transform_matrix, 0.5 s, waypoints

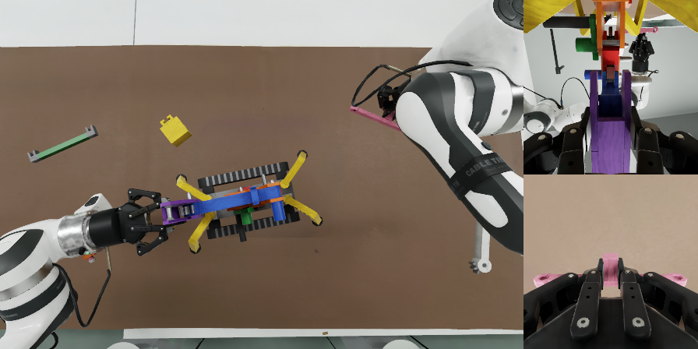R 686 -324 106, -2 0 -100, -40 -92 1, 18. L 448 170 193, 21 -98 1, 98 21 1, 38. Camera 462 0 748, 11 0 -99, 0 -100 0
right matrix: 0.915 -0.403 -0.023 0.686 -0.403 -0.915 -0.002 -0.324 -0.020 0.012 -1.000 0.106; gripper: 0.018
left matrix: 0.007 0.978 0.206 0.448 -0.008 0.207 -0.978 0.170 -1.000 0.005 0.009 0.193; gripper: 0.038

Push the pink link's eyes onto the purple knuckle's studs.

right matrix: 0.995 -0.103 -0.003 0.625 -0.103 -0.994 -0.039 -0.135 0.001 0.039 -0.999 0.173; gripper: 0.000
left matrix: 0.007 0.978 0.206 0.448 -0.011 0.206 -0.978 0.170 -1.000 0.005 0.012 0.192; gripper: 0.000
